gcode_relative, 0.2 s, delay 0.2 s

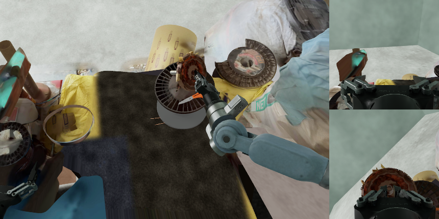R 694 -200 220, 96 10 -28, -13 -70 -70, 15. L 423 350 340, 94 -21 -27, -22 -97 0, 104. Camera 110 14 1106, 46 -8 -88, -16 -99 0

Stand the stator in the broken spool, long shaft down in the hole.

T1 G91 G1 X12.4 Y-24.3 Z4.4 A-3.3 B4.3 C-0.6 S0.0
